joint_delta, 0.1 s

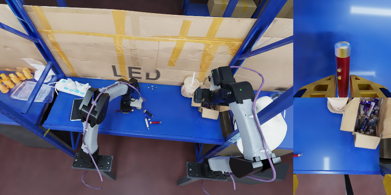R joints 16 78 98 -84 6 14, 273 -253 313, 44 1 -90, 0 -100 -1, 93. L joints -24 117 82 -60 -1 62, 327 168 35, -7 5 -100, -99 -8 7, 12. Camera -158 23 967, 53 2 -85, 7 -100 2

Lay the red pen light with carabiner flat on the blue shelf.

L509481467565502569488
